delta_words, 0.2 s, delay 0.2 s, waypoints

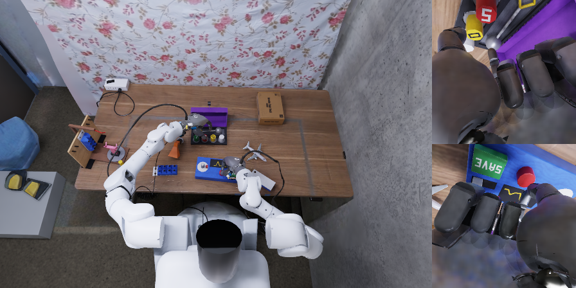R 55 1224 529, -30 95 -8, -27 -16 -95, 0, tips -48 -160 222, -50 -164 224, -21 -142 134, -1 -145 130, 17 -146 120. L -19 1223 749, 20 98 -3, 33 -4 94, 43, tips -79 142 216, -79 195 217, -35 150 115, -16 152 116, 7 158 113. Camera 1306, 2 87 49, 100 -2 0

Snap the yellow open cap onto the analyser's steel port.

R right 0 tipaway 0t500500500 L right 18 down 2 away 6 tipnear 3 ccw 4 tipright 3 open 3t500501500i500500500
